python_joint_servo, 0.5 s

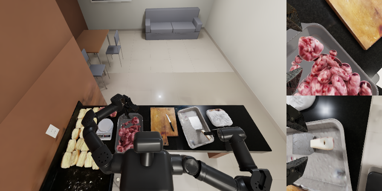R joints 72 -65 -82 -118 114 -75 -24, 290 -556 143, 35 6 -94, -17 99 0, 59. L joints -84 45 -86 -94 8 8 -85, 459 137 132, -17 -20 -97, -77 64 0, 82. Camera -96 -4 1180, 62 3 -79, 2 -100 -3
right.servo_j([1.249, -1.135, -1.434, -2.059, 1.987, -1.303, -0.410])
right.gripper.move(0.059)
left.servo_j([-1.468, 0.788, -1.496, -1.636, 0.134, 0.136, -1.489])
left.gripper.move(0.082)

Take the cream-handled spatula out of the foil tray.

right.servo_j([1.228, -1.210, -1.238, -1.956, 1.927, -1.150, -0.278])
right.gripper.move(0.060)
left.gripper.move(0.083)
